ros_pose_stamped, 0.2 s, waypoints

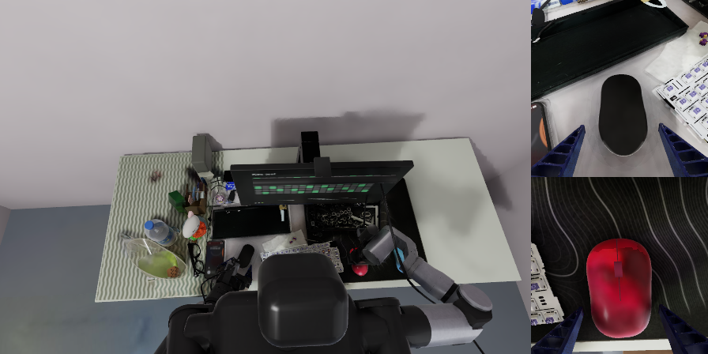R 201 -338 30, 0 1 -100, -1 -100 -1, 77. L 224 140 48, 73 -36 -58, -45 -89 0, 76. Camera 59 27 1268, 40 0 -92, -5 -100 -2
right_pose: {position: {x: 0.2009, y: -0.3378, z: 0.0303}, orientation: {x: -1.000, y: 0.003, z: 0.002, w: 0.003}}
right_gripper: {position: 0.0768}
left_pose: {position: {x: 0.2236, y: 0.1399, z: 0.0475}, orientation: {x: 0.866, y: -0.204, z: 0.445, w: 0.105}}
left_gripper: {position: 0.0762}

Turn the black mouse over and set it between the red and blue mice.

right_pose: {position: {x: 0.2019, y: -0.3379, z: 0.0673}, orientation: {x: -1.000, y: 0.002, z: 0.000, w: 0.003}}
right_gripper: {position: 0.0770}
left_pose: {position: {x: 0.2308, y: 0.1354, z: 0.0357}, orientation: {x: 0.866, y: -0.203, z: 0.445, w: 0.104}}
left_gripper: {position: 0.0775}
